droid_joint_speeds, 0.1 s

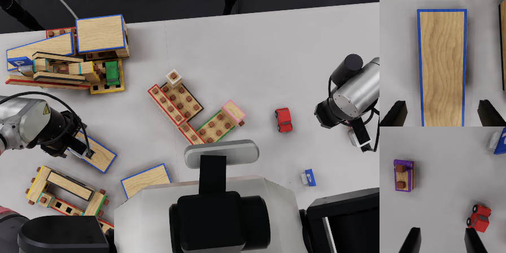R joints -23 -72 35 -106 -60 71 104, 251 -361 128, -6 -3 -100, -36 93 -1, 50. L joints -43 61 -62 -74 -93 -53 25, 263 326 45, -15 -21 -97, -79 62 -1, 83. Camera 82 21 1224, 15 -2 -99, -10 -100 0

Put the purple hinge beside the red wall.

[0.52, -0.14, -0.17, 0.62, -0.30, -0.82, -0.58, 0.43, 0.00, 0.00, 0.00, 0.00, 0.00, 0.00, 0.00, 0.05]
